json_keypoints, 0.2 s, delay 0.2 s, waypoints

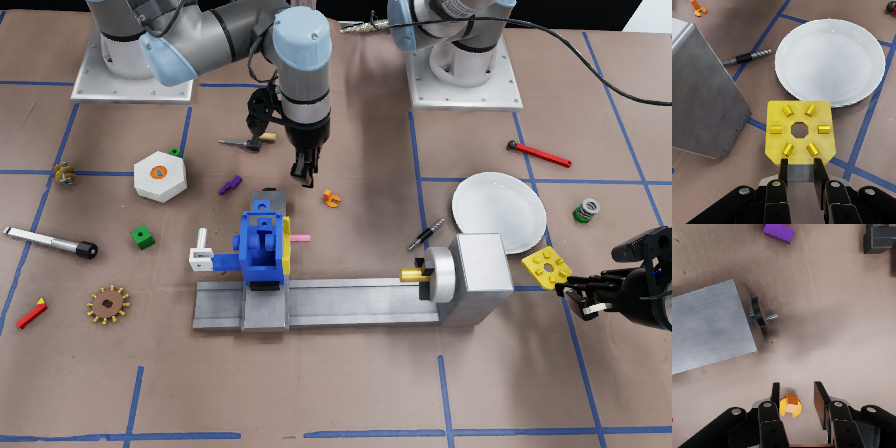R 354 17 63, 4 4 -100, -97 25 -3, 33. L 597 424 118, -46 -29 -84, -44 90 -7, 23. Camera 869 17 792, -49 6 -87, 2 100 5
{"right": {"points": [348.7, 12.4, 182.9, 379.5, 10.3, 63.9, 327.9, 23.8, 62.2]}, "left": {"points": [651.4, 458.9, 218.8, 586.9, 443.8, 116.4, 606.1, 405.0, 119.3]}}

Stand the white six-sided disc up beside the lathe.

{"right": {"points": [337.3, -19.8, 186.2, 369.8, -19.3, 67.6, 316.4, -15.4, 65.1]}, "left": {"points": [640.8, 446.2, 253.2, 582.5, 421.2, 150.8, 591.3, 402.7, 152.4]}}
